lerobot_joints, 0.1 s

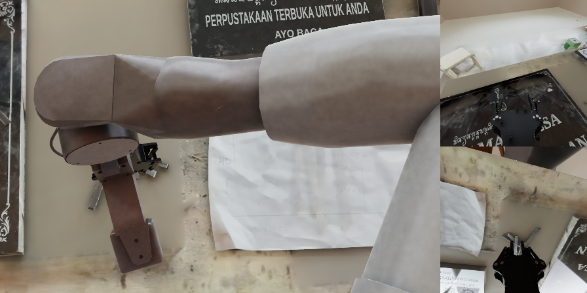R joints 92 29 -116 -109 -15 -19 65, 301 -67 53, 0 0 -100, -18 98 0, 19. L joints 7 20 -20 -117 3 54 -41, 475 342 138, 80 -20 -57, -26 -96 -2, 70. Camera 150 -172 757, 24 -3 -97, -6 -100 1
{"right_j1.pos": 91.5, "right_j2.pos": 28.7, "right_j3.pos": -116.2, "right_j4.pos": -109.0, "right_j5.pos": -14.9, "right_j6.pos": -19.2, "right_j7.pos": 65.3, "right_grip.pos": 26, "left_j1.pos": 7.0, "left_j2.pos": 20.1, "left_j3.pos": -19.8, "left_j4.pos": -117.1, "left_j5.pos": 3.1, "left_j6.pos": 53.8, "left_j7.pos": -40.8, "left_grip.pos": 100}

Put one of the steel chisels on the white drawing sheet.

{"right_j1.pos": 92.9, "right_j2.pos": 28.0, "right_j3.pos": -117.9, "right_j4.pos": -108.8, "right_j5.pos": -14.2, "right_j6.pos": -19.1, "right_j7.pos": 63.7, "right_grip.pos": 26, "left_j1.pos": 7.0, "left_j2.pos": 20.1, "left_j3.pos": -19.8, "left_j4.pos": -117.1, "left_j5.pos": 3.1, "left_j6.pos": 53.8, "left_j7.pos": -40.8, "left_grip.pos": 100}
